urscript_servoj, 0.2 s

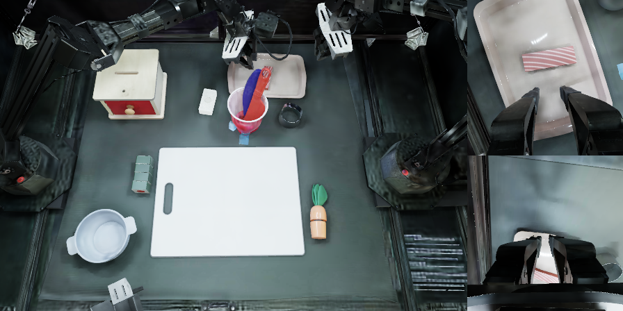R joints -59 7 20 1 61 112, 311 -268 86, 2 1 -100, -98 -18 -2, 9. L joints 37 52 -46 -25 66 60, 308 -87 57, -14 -47 -87, -95 31 -1, 23. Camera -241 -26 766, 36 -1 -93, 0 -100 1
servoj([-1.0233, 0.1274, 0.3480, 0.0106, 1.0685, 1.9470]) # right
rq_move(220) # right
servoj([0.6438, 0.9074, -0.8034, -0.4388, 1.1532, 1.0531]) # left
rq_move(165) # left

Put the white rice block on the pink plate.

servoj([-0.9254, 0.2083, 0.2808, 0.0031, 1.0674, 1.7181]) # right
rq_move(192) # right
servoj([0.7021, 0.7896, -0.6536, -0.5485, 1.3260, 1.4869]) # left
rq_move(103) # left
